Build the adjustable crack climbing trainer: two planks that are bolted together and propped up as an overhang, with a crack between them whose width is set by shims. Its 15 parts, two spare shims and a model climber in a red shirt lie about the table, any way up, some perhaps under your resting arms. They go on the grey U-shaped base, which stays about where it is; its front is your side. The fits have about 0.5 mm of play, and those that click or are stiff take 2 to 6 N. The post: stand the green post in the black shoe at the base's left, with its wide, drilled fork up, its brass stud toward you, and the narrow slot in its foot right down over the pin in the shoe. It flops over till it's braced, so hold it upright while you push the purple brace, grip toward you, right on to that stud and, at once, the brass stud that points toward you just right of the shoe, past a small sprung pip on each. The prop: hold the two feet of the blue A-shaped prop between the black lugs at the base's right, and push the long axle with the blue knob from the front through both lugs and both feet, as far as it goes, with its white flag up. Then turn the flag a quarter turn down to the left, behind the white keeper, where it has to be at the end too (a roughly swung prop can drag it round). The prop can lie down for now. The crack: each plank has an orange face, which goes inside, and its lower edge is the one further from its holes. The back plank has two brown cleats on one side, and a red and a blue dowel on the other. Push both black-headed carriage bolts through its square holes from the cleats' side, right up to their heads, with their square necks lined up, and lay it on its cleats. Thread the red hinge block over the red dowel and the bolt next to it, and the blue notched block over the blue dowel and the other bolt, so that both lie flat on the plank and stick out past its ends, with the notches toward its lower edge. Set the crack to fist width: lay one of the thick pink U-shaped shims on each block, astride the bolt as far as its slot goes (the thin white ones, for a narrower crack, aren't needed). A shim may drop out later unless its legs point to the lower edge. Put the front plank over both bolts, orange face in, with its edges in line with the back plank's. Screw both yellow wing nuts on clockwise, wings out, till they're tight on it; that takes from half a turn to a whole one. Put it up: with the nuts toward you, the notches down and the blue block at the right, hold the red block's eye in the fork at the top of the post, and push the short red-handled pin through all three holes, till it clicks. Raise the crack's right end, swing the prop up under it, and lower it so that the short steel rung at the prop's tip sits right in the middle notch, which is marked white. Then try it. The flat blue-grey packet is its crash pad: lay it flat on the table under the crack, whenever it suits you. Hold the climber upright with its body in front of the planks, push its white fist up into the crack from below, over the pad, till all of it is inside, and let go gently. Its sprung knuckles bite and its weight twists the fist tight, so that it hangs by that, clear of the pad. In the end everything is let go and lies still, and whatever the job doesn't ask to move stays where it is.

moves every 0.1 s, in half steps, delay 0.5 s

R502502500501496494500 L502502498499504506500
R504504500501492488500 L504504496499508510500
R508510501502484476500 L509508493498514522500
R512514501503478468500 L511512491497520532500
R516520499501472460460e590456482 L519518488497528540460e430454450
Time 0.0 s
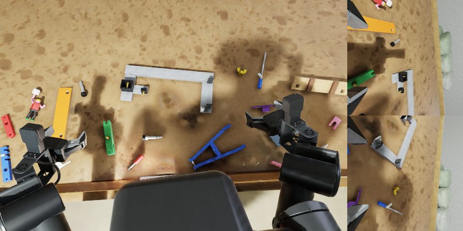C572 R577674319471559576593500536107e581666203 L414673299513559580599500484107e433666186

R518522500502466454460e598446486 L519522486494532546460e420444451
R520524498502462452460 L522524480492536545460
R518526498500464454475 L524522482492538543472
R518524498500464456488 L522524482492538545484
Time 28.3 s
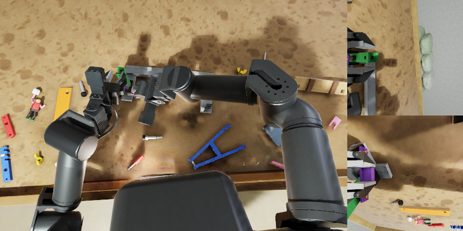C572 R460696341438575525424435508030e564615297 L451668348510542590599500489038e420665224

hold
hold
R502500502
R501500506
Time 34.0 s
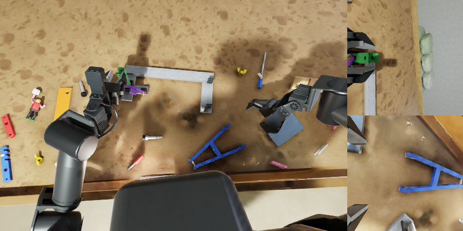C572 R587701310469595493436485575106e631601252 L451668348510542590599500489038e420665224

R539506491496506496500
R517504493
R506502495
R500502496
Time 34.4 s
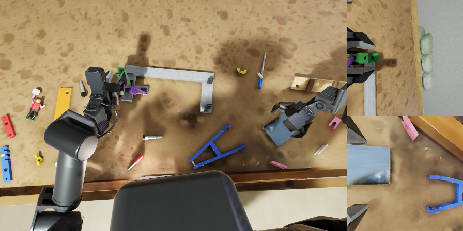C572 R612702306477596488446498584106e633602248 L451668348510542590599500489038e420665224

R500502496
R500502496
R500502496
R500502496
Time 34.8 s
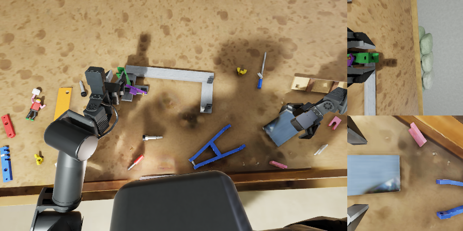C572 R617703306478597487448500585106e633602248 L451668348510542590599500489038e420665224

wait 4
R500512500
R498524500
R496542500500496498500
R494554499
R494546497498498498500
R496532496
R498516500
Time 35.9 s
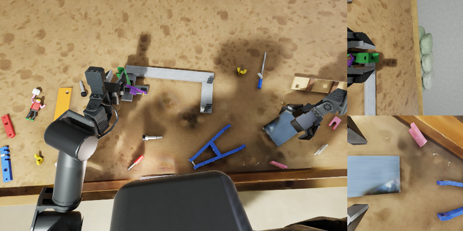C572 R617704305478597487448500586106e632602249 L451668348510542590599500489038e420665224

R500506502
hold
R498500504
hold
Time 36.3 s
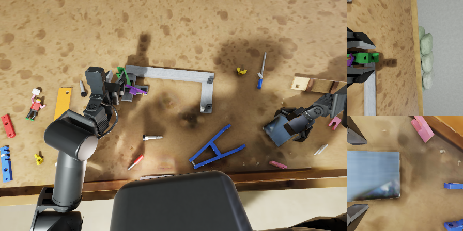C572 R616714305479597486447500585106e630604254 L451668348510542590599500489038e420665224

hold
hold
hold
hold
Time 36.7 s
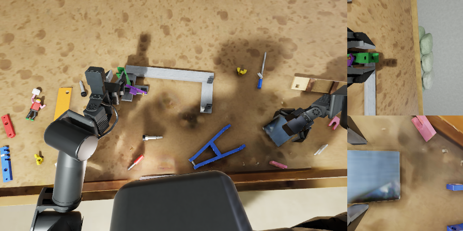C572 R616714305480597486447501585106e630605254 L451668348510542590599500489038e420665224

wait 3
R500504500500498498500
R500508500
R498510500
R502510498
R504510498
R502510498
R500512498
R502512498
R502510496
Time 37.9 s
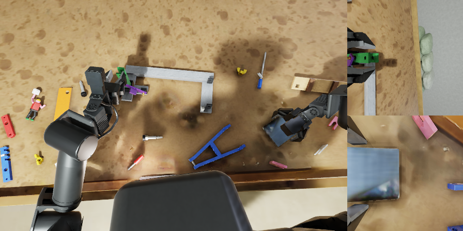C572 R616716305480597486446501584106e629605255 L451668348510542590599500489038e420665224

R500500500
hold
hold
hold
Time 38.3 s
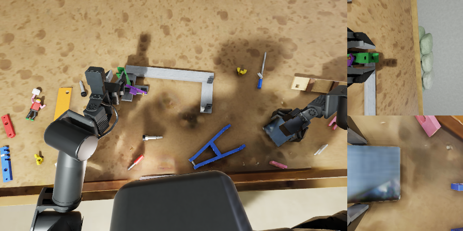C572 R616718306480597487446501584107e629606257 L451668348510542590599500489038e420665224

hold
R500492500
R500486500
R502488500
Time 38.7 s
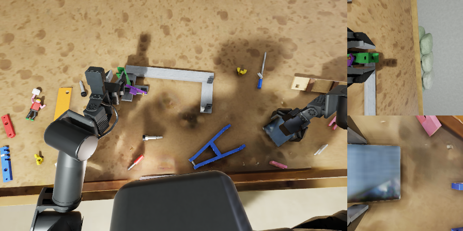C572 R616718306480597487446501584107e628606257 L451668348510542590599500489038e420665224

R504494502
R504498500502500502485
R502498500502500502485
R504498500502502500489
R504500500500502500493
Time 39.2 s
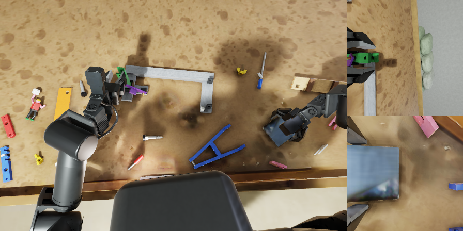C572 R615717305481597486446502584107e629606257 L451668348510542590599500489038e420665224

R504500500500500500493
R502500500500500500493
hold
hold
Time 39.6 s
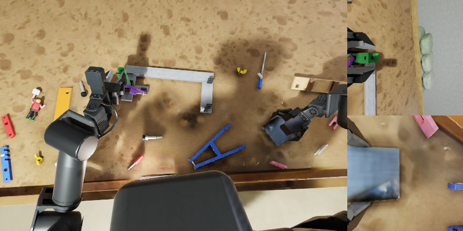C572 R615716306480597486446500584099e629605256 L451668348510542590599500489038e420665224

hold
hold
R500484500
R500470500
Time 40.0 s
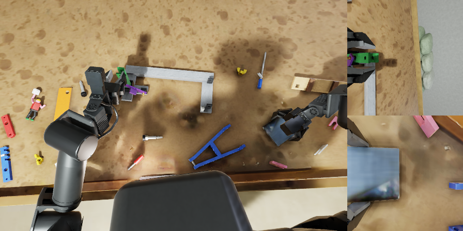C572 R616716306480597487446500584099e629605256 L451668348510542590599500489038e420665224

R485470509502504500490
R471478516502506500490
R454484518502506500490
R450488520502508500490
R440486519502508502490
R438484521502508500490
R413474531502512500490
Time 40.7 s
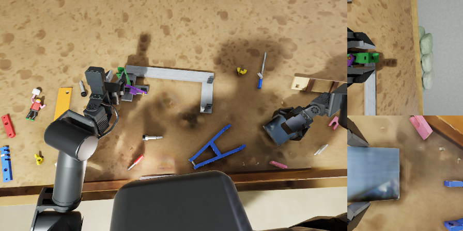C572 R614712306480597486447501585099e630604254 L451668348510542590599500489038e420665224

R390466539502516502490
R374456543502516502490
R374450543502516502490
R370448545502516502490
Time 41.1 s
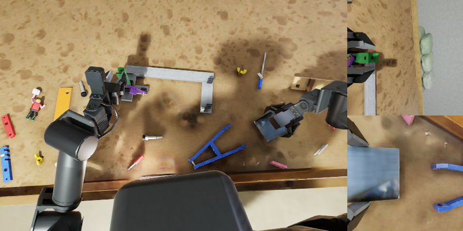C572 R604710309480597488453501588099e630603254 L451668348510542590599500489038e420665224

R371450547502516502490
R384456542502512502490
R398464537502512500490
R423476527502510500490
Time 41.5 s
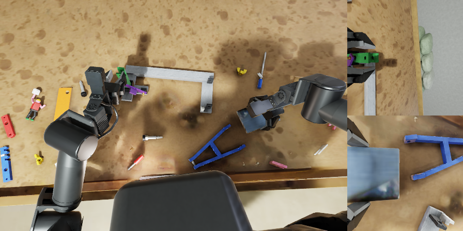C572 R582704317479597491466501594099e628602259 L451668348510542590599500489038e420665224

R438482521502506502490
R448488520502506502490e467490533
R448492520502506500490e465492535
R452492522502508498490
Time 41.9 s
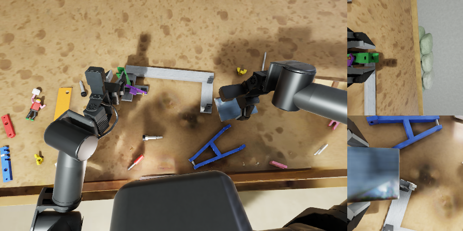C572 R559695325477597494478501598099e620600271 L451668348510542590599500489038e420665224

R448494520502508500490
R448498518500506502490
R450500518500506502490
R450502518502508500490
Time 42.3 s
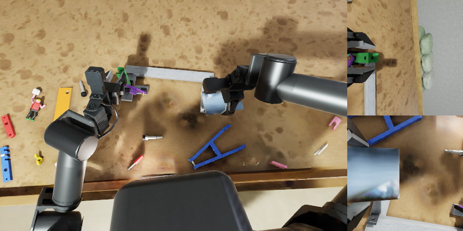C572 R546692329476597496484500599099e613599279 L451668348510542590599500489038e420665224

R448502516500506500490
R444506517500506502490
R440510521502508502490
R434518520500508500490
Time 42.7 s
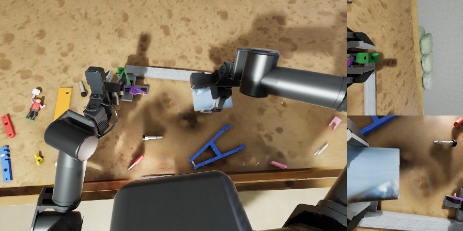C572 R535692333476597498490500599099e604600286 L451668348510542590599500489038e420665224

R428522522500508500490
R426528522500510502490
R424532521500510502490
R426538520500510502490
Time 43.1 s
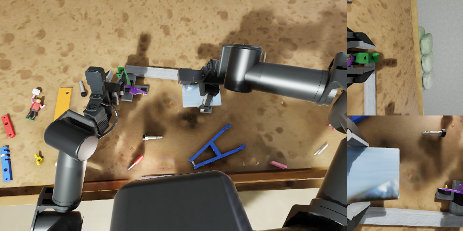C572 R525693336475597499495499600099e596602290 L451668348510542590599500489038e420665224

R426542518500508502490
R432546516498508502490
R432546518500508502490
R451534514
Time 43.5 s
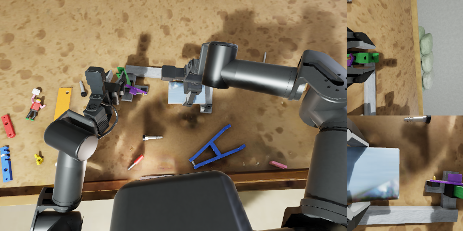C572 R511698341475597501501499600099e583608295 L451668348510542590599500489038e420665224

R467522507500504500490
R486510505
R494502501
hold
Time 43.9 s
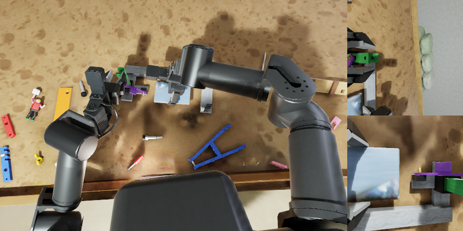C572 R497706345474597502508500600099e568614296 L451668348510542590599500489038e420665224

hold
R500504502
R500508504
R498510502
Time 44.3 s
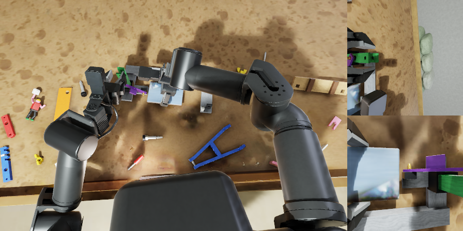C572 R491710346474597503510500600099e560618296 L451668348510542590599500489038e420665224

R498510500
R500512500
R500512500
R500514498502498498490
R500514498
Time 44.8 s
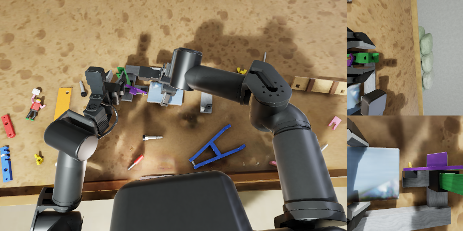C572 R491711346474596503510499599099e559618296 L451668348510542590599500489038e420665224

R498510500
R500508500
R500508500
R500508500
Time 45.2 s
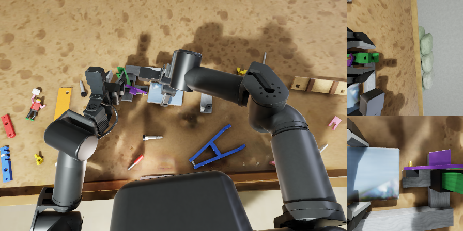C572 R491713347474597504510499599099e558620295 L451668348510542590599500489038e420665224

R500508500
R498510498
R500510498
R500500500
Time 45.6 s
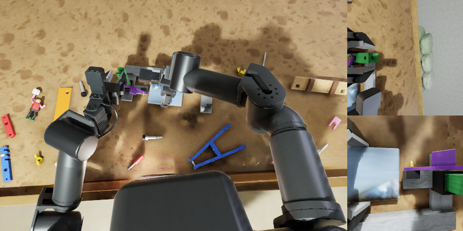C572 R491715347475597504510498600099e557621295 L451668348510542590599500489038e420665224

R500500500
hold
hold
R500500500500500500514
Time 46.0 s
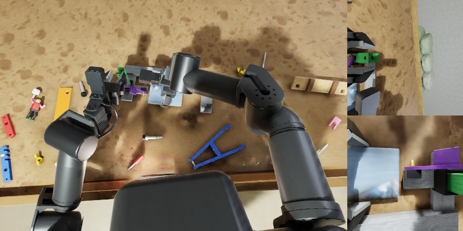C572 R491716347474597504510498600100e557621295 L451668348510542590599500489038e420665224

R500500500500500500507
R500500500500500500506
hold
hold
hold
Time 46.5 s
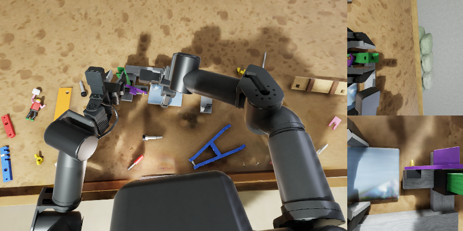C572 R491716347474597504510498600100e557621295 L451668348510542590599500489038e420665224

hold
hold
hold
hold
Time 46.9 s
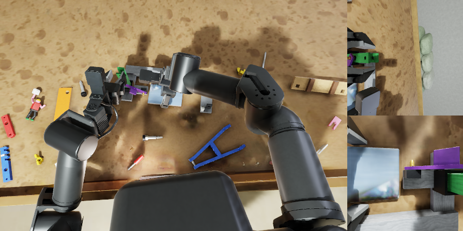C572 R491716347474597504510498600106e557621295 L451668348510542590599500489038e420665224

hold
R502488500 L507500487498502502500
R504474498 L514502475496504504500
R510452503 L526504458492508505500
R511438507 L535504443489510507500
R514442523502510498500 L537502443491512507500
R517454536502518498500 L539504445491512507500
R534460549502530496460 L537508449491512509500
R549462558502538496460 L540508451491512507500
R567464556502542496460 L538508455492512505500
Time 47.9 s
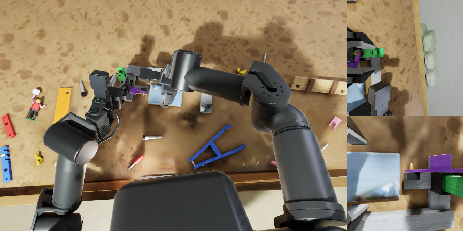C572 R492710346475597503509499600106e560618296 L455669342513546588599503484038e420666222

R582466551502542496461 L538506457494512505500
R583472541502538498475 L536508461494510505500
R573478532504534498486 L537510463492510505500e493496507
R566486522502528500500 L537510465494512505500e489494511
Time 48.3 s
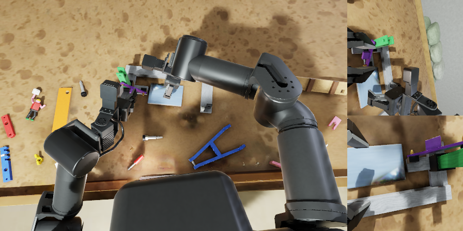C572 R499701355479597509529498596078e562613297 L463670330517553583596508475038e421666220

R561488517502526500500 L527510470493512507500
R555490515502524500500 L533510467494512505500
R547492510502520500500 L537508471494510505500e501498514
R551494510502520500500 L539510469494512505500e500496518
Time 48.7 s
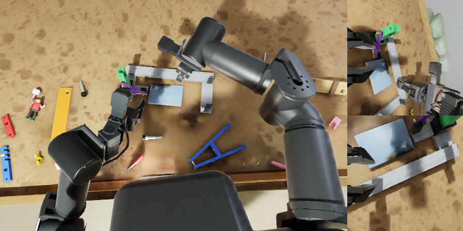C572 R515695363485598516554494584040e567612297 L471671321522559578594509467038e422667220

R553494511502520500500 L532512473494512505500
R555494509502522500500 L537514469494512505500
R556494507502522502500e535494493 L541512471494514505500
R556494507502522502500e537492493 L538516473492514505500e485488529
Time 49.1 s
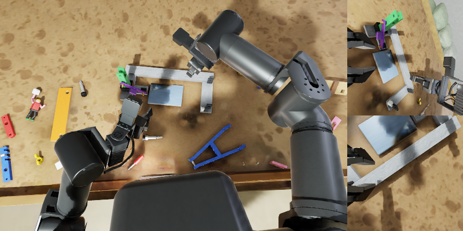C572 R525693366488597520566493575040e572613296 L477673316525563574591511460038e423667222

R561492511504520498500 L534516475494512505500
R555494509504520500500 L536516477494512505500
R556498505504520500500 L540516473494514505500e498492528
R558498503504522502500 L538516477494514505500e495490530
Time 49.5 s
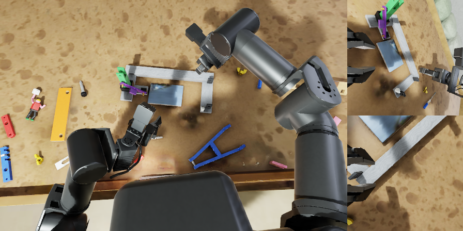C572 R535692367490597523577493563040e579614295 L486676308530568567586512450038e424666225

R558498501504522502500 L536516477494514505500
R556498501504520502500e541494486 L536516477494512505500
R550500500504520502500e539490485 L538516475494514503500e500490528
R560498501504520498500 L553522468492520505500e501488536
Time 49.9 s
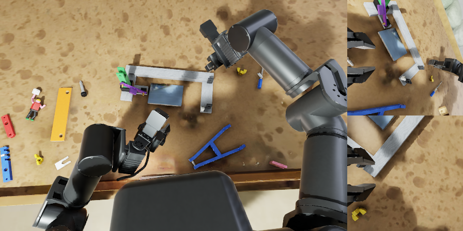C572 R546691370495596527585490553040e585614293 L492679303533572562581512443038e423665229

R558498499504520500500 L562528461489524507500
R560500497506522501500 L568528462490524505500
R563502495506522503500 L566526462492522505500
R569504492506524505500 L555520467494520503500e506482541
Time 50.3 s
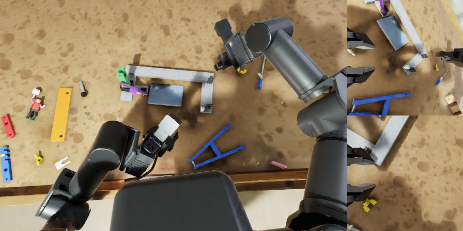C572 R556691370497595530592491539040e592615290 L500682298536576555575512435038e425664234

R575504490508528503500 L543516472494516501500e494478544
R584508483510532503500 L532516481496514504500
R588512478510534505500 L534516477496514504500
R591518468510536505500 L538516475496514504500
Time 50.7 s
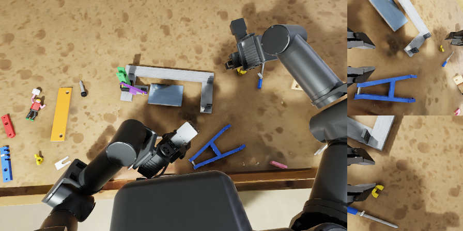C572 R567690370501594534596490524040e600616285 L512687291540581543564509423038e428663241

R586520463512536505500 L538516473494516501500e505478539
R566524458510532505500 L539514471494516501500e500472544
R552526454508526505500e545488444 L530516477498514504500
R529522462506516505500e532486461 L539514471496514502500
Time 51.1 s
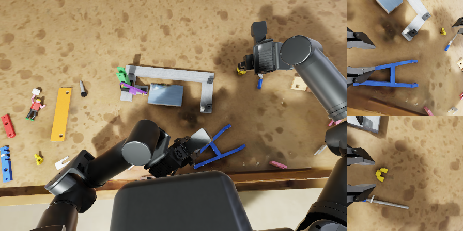C572 R585691367507592540600493499040e611618275 L522691284544583534553506416038e431660248

R521518470502510500500 L543514468494516501500e519480534
R505508484 L532512473496514502500e509472539
R503504492 L519508486498510502500
L509504493
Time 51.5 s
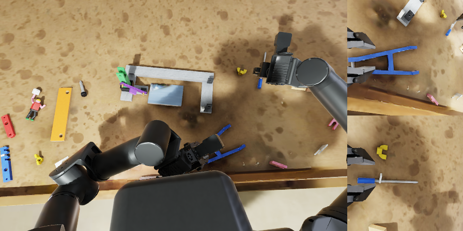C572 R598695361512588545597499475040e621619264 L530694279546585526544504410038e434657254

R504500498
R504500498
R504498498
hold
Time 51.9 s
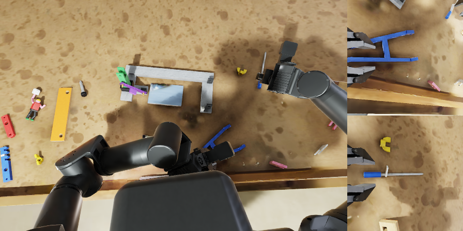C572 R600697357514588545596500471040e624618260 L537696273548586519536500407038e437654258

hold
R504514504502502500500 L506516503
R507528509 L510530505
R505542508502500502500 L510538501
R503544510 L510542501e495488514
R503538508 L508536501e495486514
R499532506 L501532508
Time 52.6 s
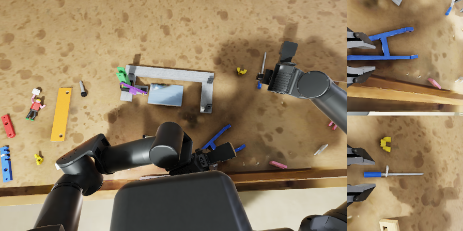C572 R600697358514588546596500470040e623619260 L538698273548586518535500406038e437653259

R501526506 L504526504
R501526506 L506524501
R500516504 L504512498
R498506500 L502504498
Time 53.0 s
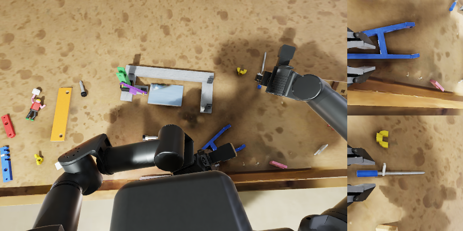C572 R601704360513587547596501471040e622621261 L540704273548586517535499406038e438653260

R500500500502500500465 L502500498502500500461
R500500500502500500465 L500500498502500500461
R500500500500500500477 L500500498500500498474
R502500500500500500490 L500500498500500498489
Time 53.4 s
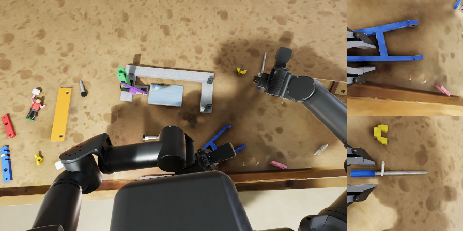C572 R602709361513587547596501470040e620624263 L541710275548586518535500406038e438652261

R502500500500500500490 L500500498500500500489
R500500500500500500490 L500500498500500500489
hold
hold
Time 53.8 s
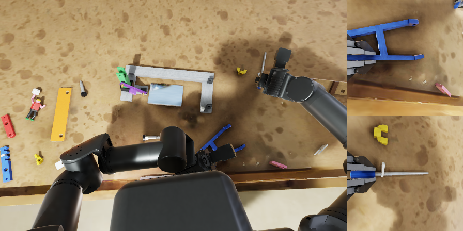C572 R601710361513587547595502470016e620624263 L541710275548586518535501406012e438653260

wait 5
R500486500 L498486502
R500472500 L498470502
R495468492502500502490 L494454518500506502490
R487472485504500504490 L489446531500512502490
R480486472503498506490 L484446551502514500490
R477492464503498508490 L477454558502514500490e477430556
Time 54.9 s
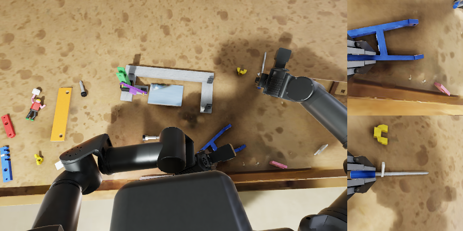C572 R601709361513587547595502470016e620624263 L541709274548586518535500406012e438652261

R476494458503498510490 L473466562504512502490e474430550
R478492458503498510490 L475474558504510502490
R480492456503496508490 L477480552502508502490
R480490456503496508490 L478482548502508502490
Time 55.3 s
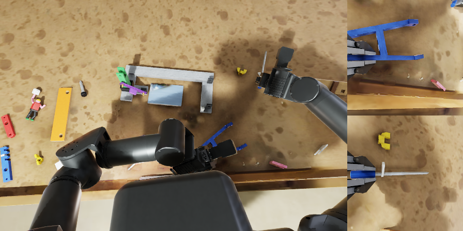C572 R599705358511587548595504471016e623621260 L539701276548587514529499404012e437648265

R480490456501498508490 L478482548502510502490
R482490454501498508490 L478482550502510500490
R482488454503498510490 L475484552504508500490
R484490452503498508490 L474486550502508502490
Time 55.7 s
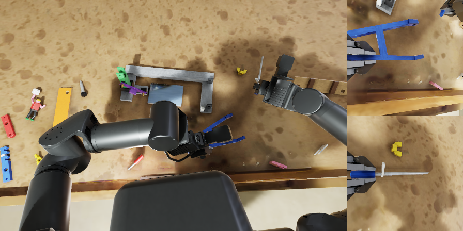C572 R594703350504586550595512472016e627618254 L535695286549587509520499402012e433636273

R484490452501498508490 L476488550502508502490
R482490452501498508490 L475486552502508500490
R484490454501498508490 L476488550500510500490
R484490452501496508490 L475490552502508502490
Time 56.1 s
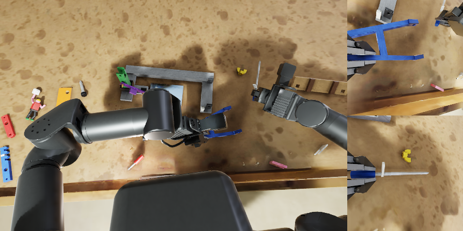C572 R589700340496585552595520474016e631612247 L530692296549587505512500401012e429627277

R486490455501498508490 L476492550502508502490
R486490455501498508490 L476492548502510500490
R482490454501498508490 L474492550502508500490
R484488454501498508490 L474494548500508500490
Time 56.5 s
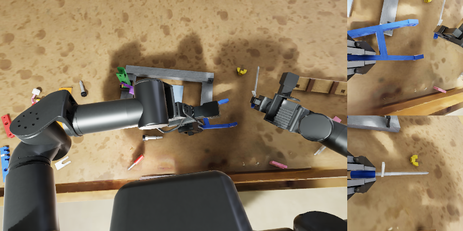C572 R586698332491584554594525476016e634607243 L526690304549587502505499400012e426621279

R482490452501496508490 L476494550500508500490e498494502
R484490452501498508490 L475496552502508500490e502498500
R480490452501498508490 L475498554500510498490
R480490454501498508490 L471502556500512500490
